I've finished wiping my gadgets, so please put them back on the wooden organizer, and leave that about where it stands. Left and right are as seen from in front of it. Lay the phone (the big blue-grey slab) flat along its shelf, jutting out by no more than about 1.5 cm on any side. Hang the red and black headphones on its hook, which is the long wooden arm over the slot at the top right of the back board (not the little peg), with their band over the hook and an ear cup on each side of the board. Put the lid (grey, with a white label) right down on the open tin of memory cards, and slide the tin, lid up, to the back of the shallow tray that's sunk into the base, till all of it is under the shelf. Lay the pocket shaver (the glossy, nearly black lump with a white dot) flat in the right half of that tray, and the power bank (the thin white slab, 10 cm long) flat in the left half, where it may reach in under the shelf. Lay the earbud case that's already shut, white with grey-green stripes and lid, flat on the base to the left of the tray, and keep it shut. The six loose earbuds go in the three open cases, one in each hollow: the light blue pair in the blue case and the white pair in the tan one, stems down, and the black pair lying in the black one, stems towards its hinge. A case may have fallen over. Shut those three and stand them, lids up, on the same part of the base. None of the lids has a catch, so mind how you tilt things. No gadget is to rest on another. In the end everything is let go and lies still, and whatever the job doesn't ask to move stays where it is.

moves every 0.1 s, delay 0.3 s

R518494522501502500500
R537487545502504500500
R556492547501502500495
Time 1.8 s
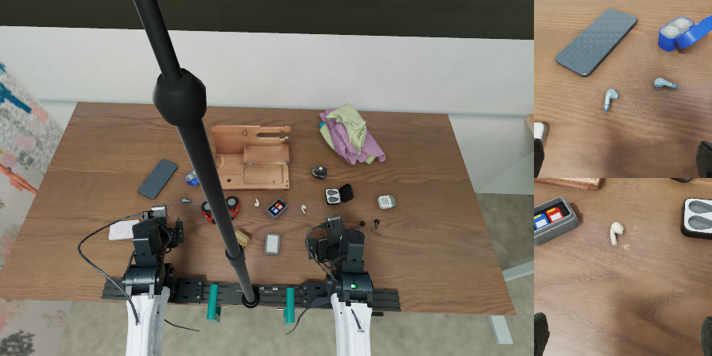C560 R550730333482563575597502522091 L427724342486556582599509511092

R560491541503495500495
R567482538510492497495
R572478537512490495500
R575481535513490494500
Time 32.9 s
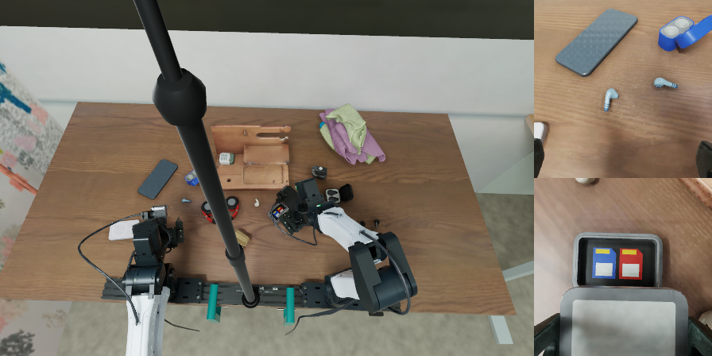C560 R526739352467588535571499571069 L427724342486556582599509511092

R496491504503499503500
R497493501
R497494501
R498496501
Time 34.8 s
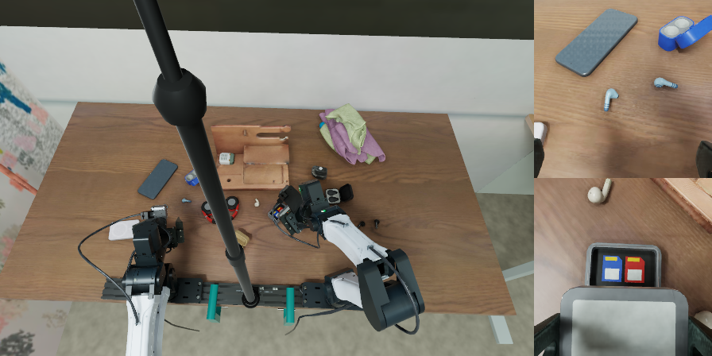C560 R525734351462583541570497571070 L427724342486556582599509511092

R503506500498502498500
R502503500
R502502500
hold
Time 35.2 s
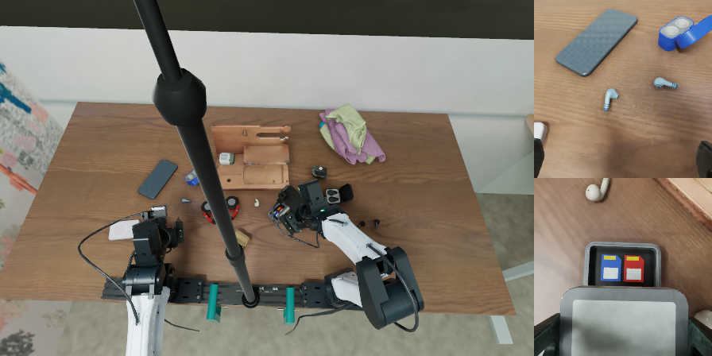C560 R525735351463584540571497571070 L427724342486556582599509511092

hold
hold
R491503509
R483506516
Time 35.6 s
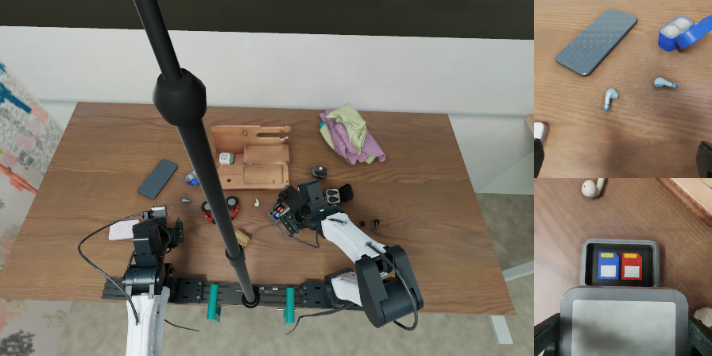C560 R525736351464585540571497570070 L427724342486556582599509511092

R484505514
R486504512
R487504512501500500500
R487504513
R490504509
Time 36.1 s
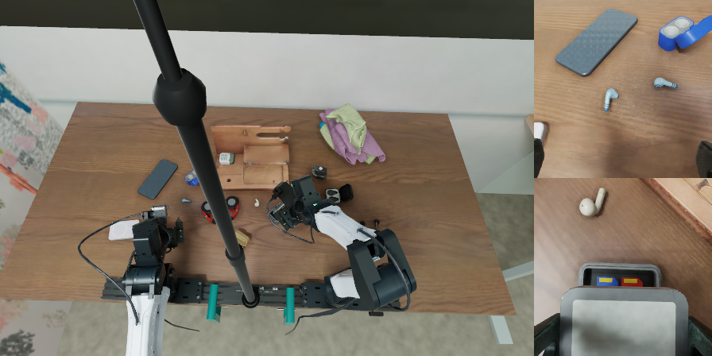C560 R521737356464585539571498570070 L427724342486556582599509511092

R493503506
R496504502499501499500
R499506499
R500507498498500499500
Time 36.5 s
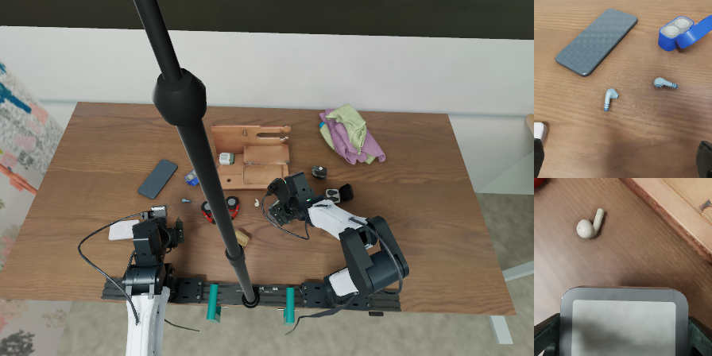C560 R517738360464584540571497571069 L427724342486556582599509511092

R501508498497500498500
R501510496497500498500
R501509496497500498500
R501507496
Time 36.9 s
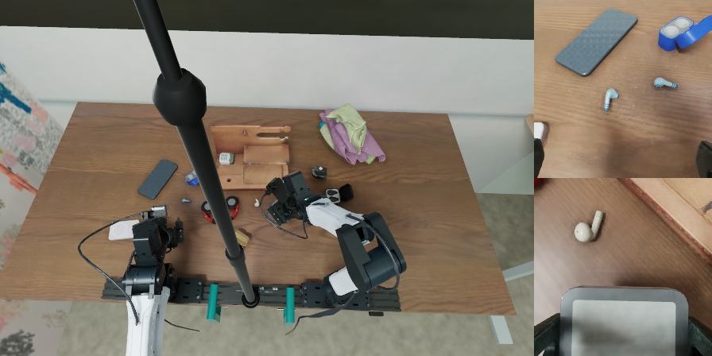C560 R517740360465585538571498570069 L427724342486556582599509511092

R501505497
R500503497
R500502498
R500502497
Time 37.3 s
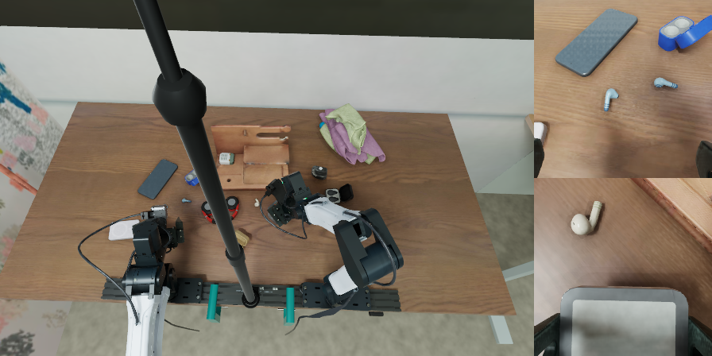C560 R517742360466587537571498570069 L427724342486556582599509511092

R500502498
R500502498
R501502498
R501501498
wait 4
R501503498
R501506497498500499500
R502508496
R502509496497500499500
R502508496
R502508496497500499500
R502508496
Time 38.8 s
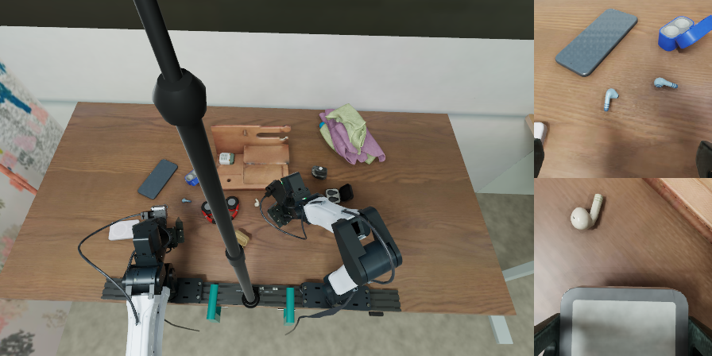C560 R517743359467587535571499570069 L427724342486556582599509511092

R503508496498500498500
R502506497
R502505497
R502504498
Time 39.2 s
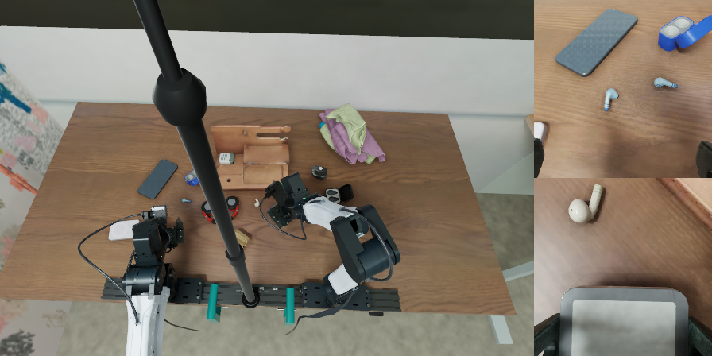C560 R518745359468588534571499570069 L427724342486556582599509511092

R502504498
R502504498
R502504498
R501503498
R501503498
R501502498
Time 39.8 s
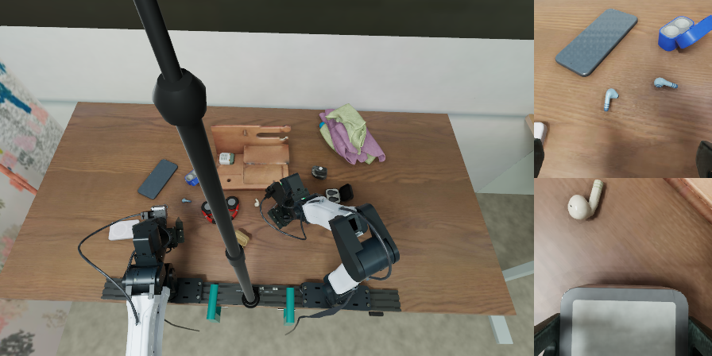C560 R518746358468589533571499570069 L427724342486556582599509511092

R501502498
R501502498
R501502498
hold
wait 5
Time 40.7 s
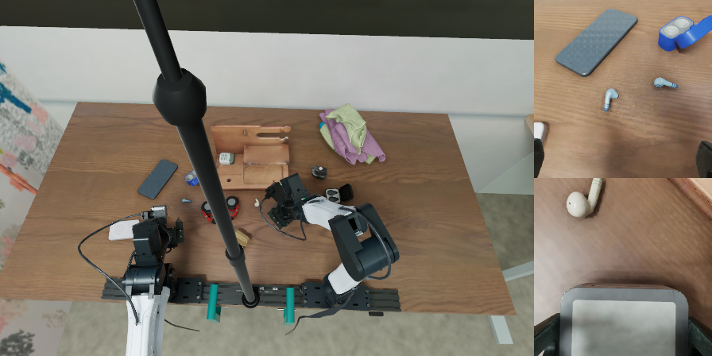C560 R518746358468589533571499570069 L427724342486556582599509511092

R501501498
R501501499499500500514
R501501499499500500514
R500499500500500500508
R499498502
R499498502
R499498502
